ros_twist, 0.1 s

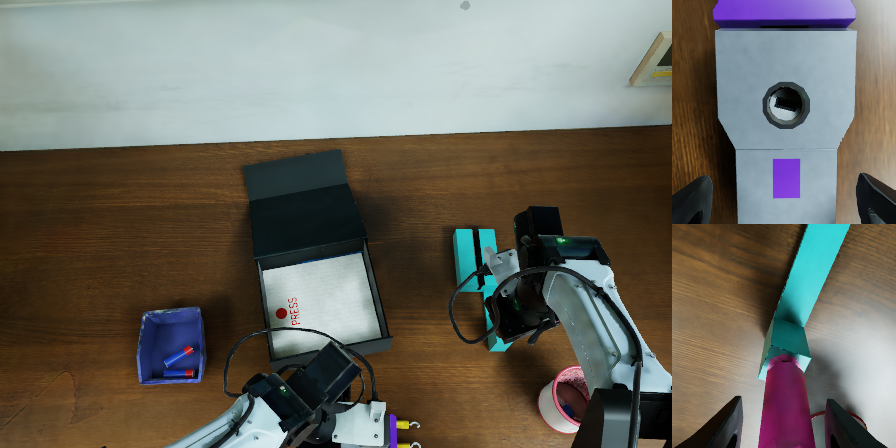R 317 -277 99, -1 -2 -100, 29 -96 1, 39. L 181 -5 42, -4 -33 -94, -100 6 1, 67. Camera 60 -7 941, 47 0 -88, -3 -100 -1

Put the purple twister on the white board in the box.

right_twist: {linear: {x: 0.039, y: -0.001, z: 0.070}, angular: {x: -0.02, y: -0.21, z: 0.00}}
right_gripper: {position: 0.040}
left_twist: {linear: {x: 0.003, y: -0.001, z: 0.006}, angular: {x: -0.02, y: -0.01, z: 0.01}}
left_gripper: {position: 0.066}
